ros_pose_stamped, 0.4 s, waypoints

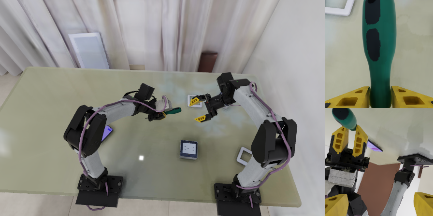R 300 -100 206, -13 81 -57, -87 -37 -32, 61. L 346 44 98, 23 -64 -73, -97 -23 -11, 19. Camera -128 18 895, 54 4 -84, 7 -100 0
right_pose: {position: {x: 0.2998, y: -0.0999, z: 0.2057}, orientation: {x: -0.778, y: 0.425, z: 0.285, w: 0.364}}
right_gripper: {position: 0.0612}
left_pose: {position: {x: 0.3460, y: 0.0436, z: 0.0982}, orientation: {x: 0.719, y: -0.592, z: 0.314, w: 0.184}}
left_gripper: {position: 0.0192}

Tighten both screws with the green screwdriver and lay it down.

right_pose: {position: {x: 0.2971, y: -0.0986, z: 0.2190}, orientation: {x: -0.773, y: 0.417, z: 0.288, w: 0.382}}
right_gripper: {position: 0.0624}
left_pose: {position: {x: 0.3078, y: 0.0132, z: 0.1468}, orientation: {x: 0.681, y: -0.568, z: 0.412, w: 0.209}}
left_gripper: {position: 0.0000}
